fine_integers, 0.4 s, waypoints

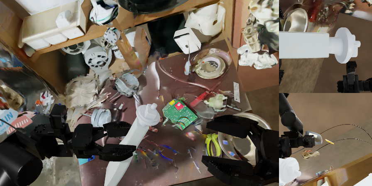R 225 -265 367, 45 88 13, 82 -35 -45, 82. L 314 -96 243, -19 -95 -24, -94 10 33, 43. Camera 69 -251 849, 53 15 -83, -18 -94 -28
22485,-26539,36737,-14910,-4873,-12722,8240,31431,-9650,24268,14266,-12172,7188,4269

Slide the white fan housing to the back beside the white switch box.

24301,-22421,37518,-14840,-4959,-12706,8240,29898,-9295,29832,12382,-10285,7264,0
